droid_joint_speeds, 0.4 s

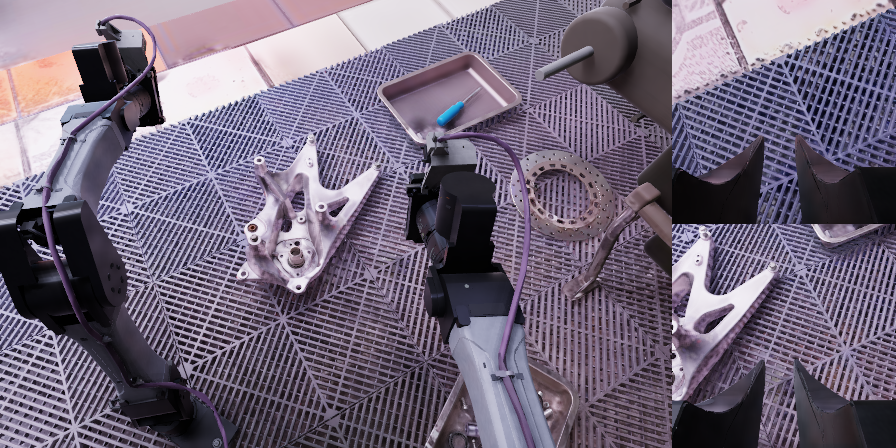R joints 33 102 90 -11 -2 0, 450 43 244, 75 52 -41, 56 -83 -2, 21. L joints 40 108 92 -16 3 5, 418 593 196, 68 51 -53, 58 -82 -5, 23. Camera 76 -23 804, 43 25 -87, 50 -86 0

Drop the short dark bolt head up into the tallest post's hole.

[-0.01, 0.02, -0.05, 0.00, -0.01, -0.01, 0.75, 0.00, 0.00, 0.00, 0.00, 0.00, 0.00, 0.73]
